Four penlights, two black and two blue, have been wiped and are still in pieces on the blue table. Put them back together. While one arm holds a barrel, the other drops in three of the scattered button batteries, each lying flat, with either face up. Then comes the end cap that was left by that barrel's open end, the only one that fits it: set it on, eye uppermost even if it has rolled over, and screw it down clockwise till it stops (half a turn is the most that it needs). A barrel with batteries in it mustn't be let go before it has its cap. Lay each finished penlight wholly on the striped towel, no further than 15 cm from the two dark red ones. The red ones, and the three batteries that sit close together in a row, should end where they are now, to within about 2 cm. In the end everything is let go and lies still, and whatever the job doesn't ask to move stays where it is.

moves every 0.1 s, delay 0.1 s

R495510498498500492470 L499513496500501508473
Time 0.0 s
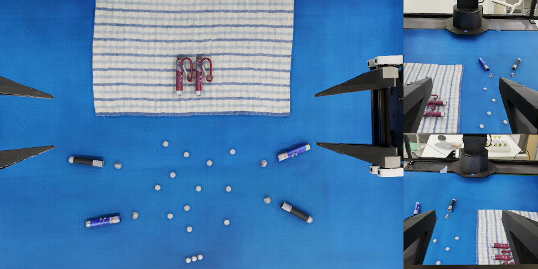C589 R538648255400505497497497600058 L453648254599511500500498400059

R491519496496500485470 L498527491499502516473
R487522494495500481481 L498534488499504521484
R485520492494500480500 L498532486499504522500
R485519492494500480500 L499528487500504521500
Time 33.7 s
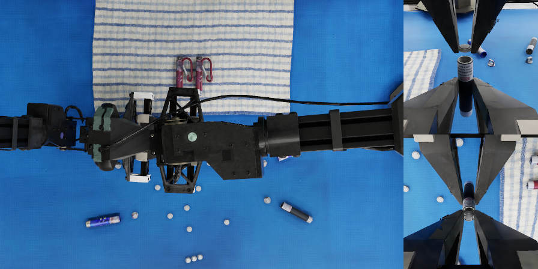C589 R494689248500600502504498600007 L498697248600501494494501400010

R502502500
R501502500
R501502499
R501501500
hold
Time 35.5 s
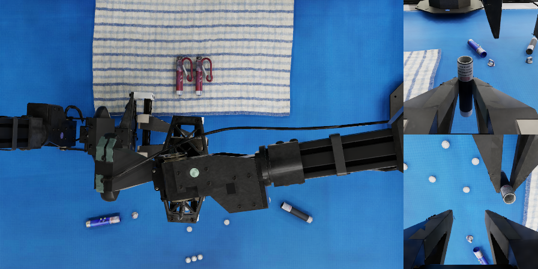C589 R496687236502600502505498600028 L498697248600501494494501400010

R496519464
R496520464
R496522464
R497522465
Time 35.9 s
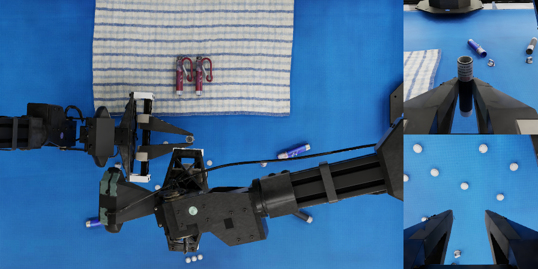C589 R496694224502600503505497600028 L498697248600501494494501400010

R497523464
R496521464
R496519466
R496512474
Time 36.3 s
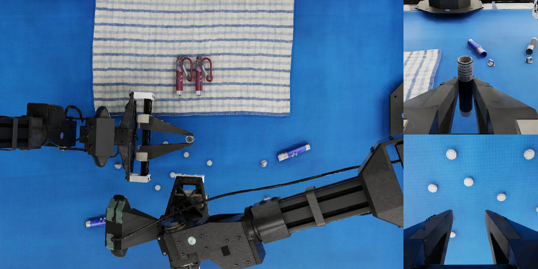C589 R496703214503600503505497600028 L498697248600501494494501400010

R496511480
R495511486
R496510487
R496509488
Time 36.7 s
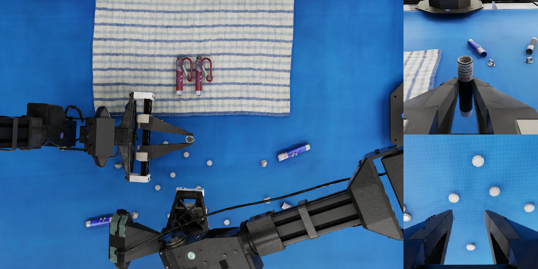C589 R497709208503600503504497600028 L498697248600501494494501400010

R496505489
R497503491
R496503494
R497504494
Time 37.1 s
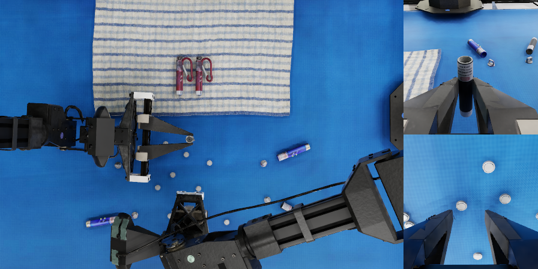C589 R496712207502600503504497600028 L498697248600501494494501400010

R497505495
R498506495
R499504495
R500503496
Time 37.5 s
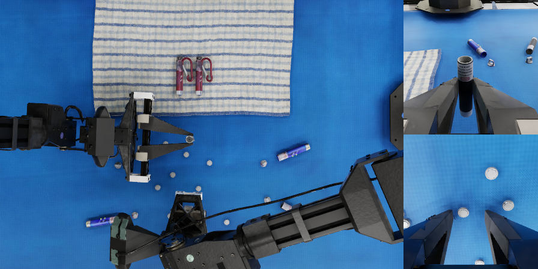C589 R496713206501600503504497600028 L498697248600501494494501400010

R499503495
R500503496
R500503496
R499503496
R500503495
R499502496
R500503496
R500503495
R500503496
R500503496
R500503496
R498498496
R496494496
R496497496
R496501496
R497500496
R496499496
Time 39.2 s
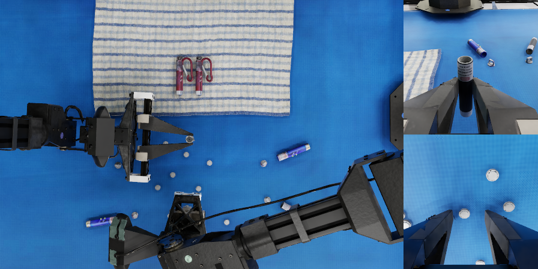C589 R495713206502600503504497600028 L498697248600501494494501400010

R497499496
R497500497
R497500496
R497500496
R498499496
R499499497
R499500497
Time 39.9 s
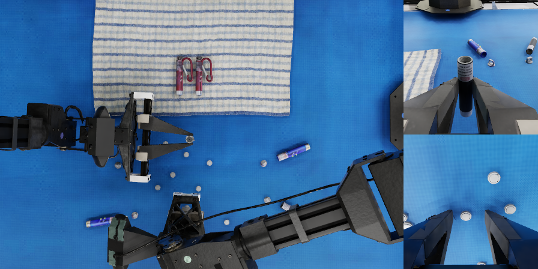C589 R495713206501600503504497600028 L498697248600501494494501400010

hold
hold
R501500499500500500479
R501500499500500500479
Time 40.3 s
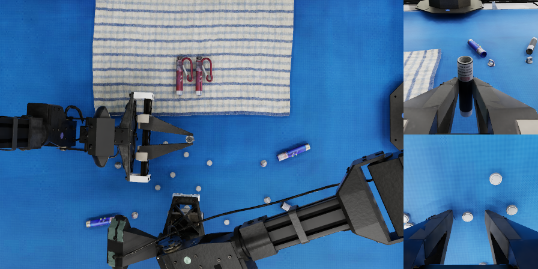C589 R494713205501600502504498600023 L498697248600501494494501400010

R500500500500500500489
R500500503
R499499503
R500500503
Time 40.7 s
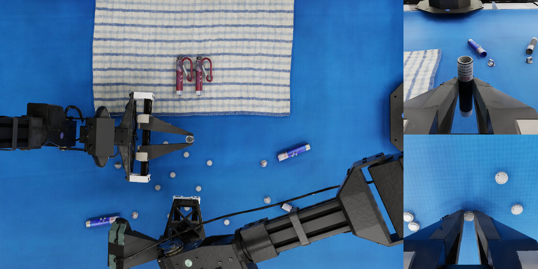C589 R495713204501600502504498600007 L498697248600501494494501400010

R501480508
R500461515
R500450530
R497445543
R497448551499501503500
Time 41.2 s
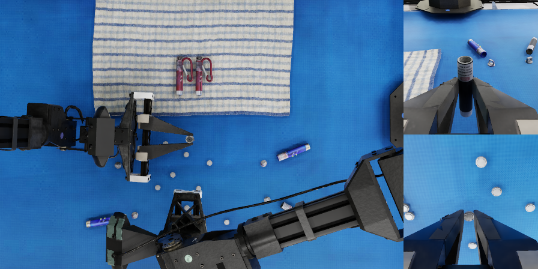C589 R496705210503600503504497600007 L498697248600501494494501400010

R501454554
R502456553
R503458552
R503468546
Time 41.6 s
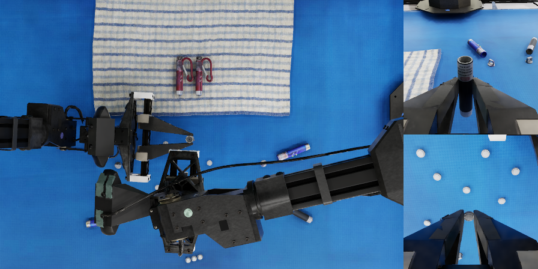C589 R494692227502600503504497600007 L498697248600501494494501400010

R504479538
R504486530
R503488521
R503493518
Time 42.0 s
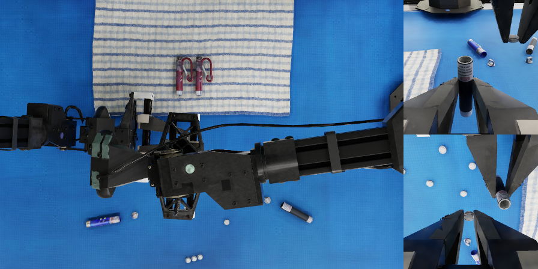C589 R494687239502600502505498600007 L498697248600501494494501400010

R502496514
R502497513
R502496511
R501496511
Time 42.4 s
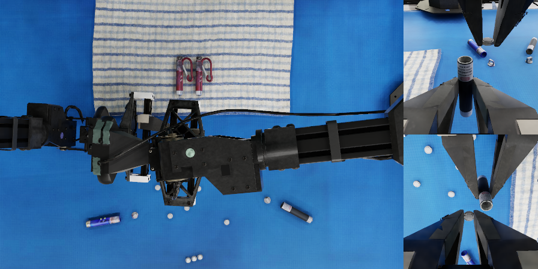C589 R495688244503600502505498600007 L498697248600501494494501400010

R502496510
R502496511
R501496509
R501495506
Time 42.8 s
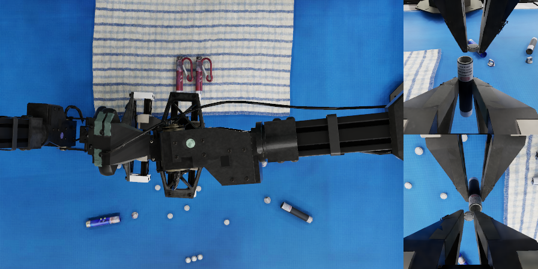C589 R495689246502600502505498600007 L498697248600501494494501400010

R501493505
R501493502
R501493502
R501493502
R501493502
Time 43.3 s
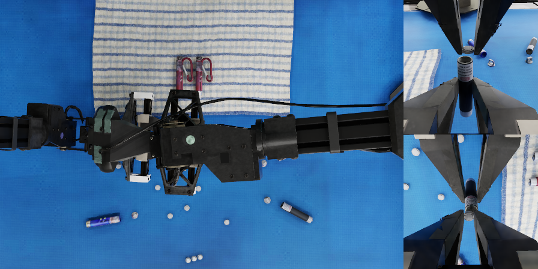C589 R495689247502600502505498600007 L498697248600501494494501400010

R501494502
R501496502
R500498501
hold
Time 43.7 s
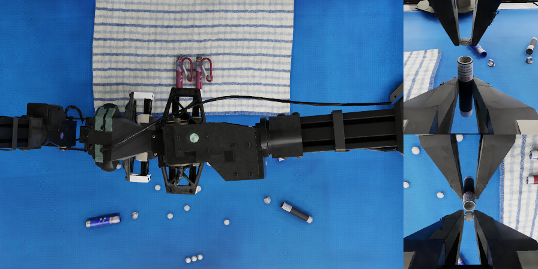C589 R495687247501600502505498600007 L498697248600501494494501400010

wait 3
R500503500
R500506500
R499509500
R500509500
R500507500
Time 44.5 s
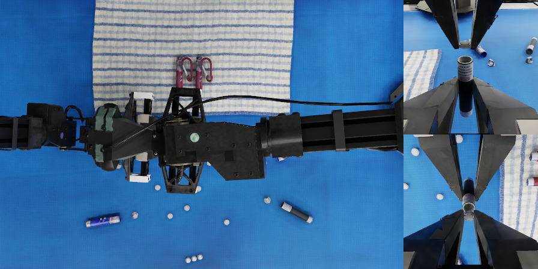C589 R495688248500600502505498600007 L498697248600501494494501400010

R500506500
R501506500
R500505501
R500505500
R500505500
R500505500
R500505500
R500505500
R501504500
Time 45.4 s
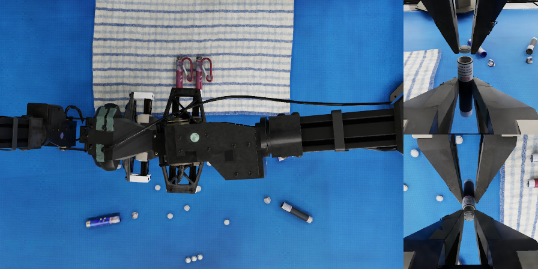C589 R495689248500600502505498600007 L498697248600501494494501400010

hold
hold
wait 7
R499500500499500500521
R499500500500500500521
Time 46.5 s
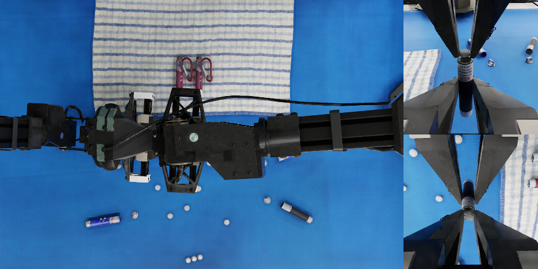C589 R495690248501600502505498600011 L498697248600501494494501400010

R500500500500500500513
hold
R498488490
R497480482
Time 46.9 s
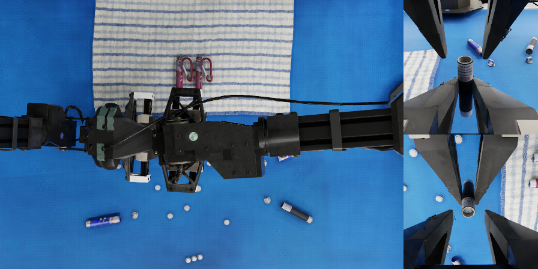C589 R495690248501600502505498600027 L498697248600501494494501400010

R494481468500500502500 L498499512500497501491
R493488457500499504500 L497498525500494500491
R492494451500499504500 L494498535500492500491
R493495465500499504500 L495496530500493500491
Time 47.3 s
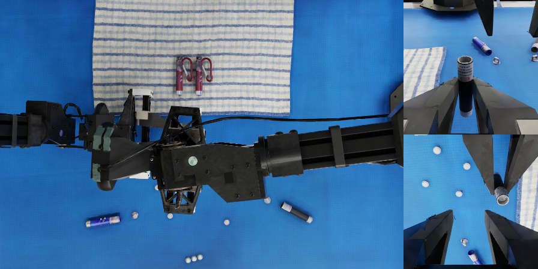C589 R494686239501600502506498600027 L497697251600502497497501400010

R492496466500499504500 L495495529500493499491
R491496463500500504500 L495495529500493499491
R490495458500500504500 L494495536500491499491
R494496464500499503500 L495494529500493499491
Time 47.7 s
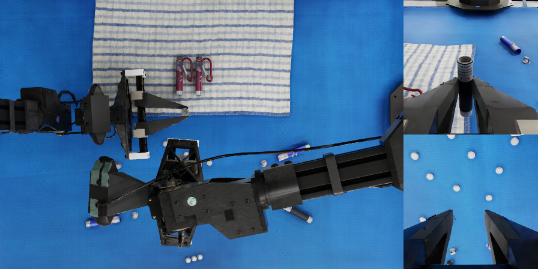C589 R493686227498600502507498600027 L495697261600502506506501400010

R488500467501499504500 L494494529500493499491
R480503469501501505500 L494495531500493499491
R476506466501501506500 L493495537500491499491
R473508482500500506500 L493493540500490499491
